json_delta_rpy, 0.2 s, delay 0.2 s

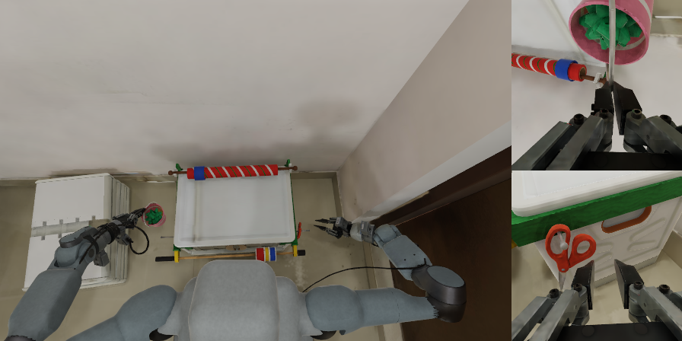R 328 -319 281, 28 82 -49, 95 -33 -1, 23. L 339 396 467, 64 -36 -68, 18 93 -32, 4. Camera 65 -25 1568, 37 -1 -93, 0 -100 2

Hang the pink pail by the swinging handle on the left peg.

{"right": {"grip": 0.24}, "left": {"position": {"x": -11.7, "y": 12.0, "z": -21.6}, "rotation": {"roll": 4.1, "pitch": -1.2, "yaw": -1.6}, "grip": 0.00}}
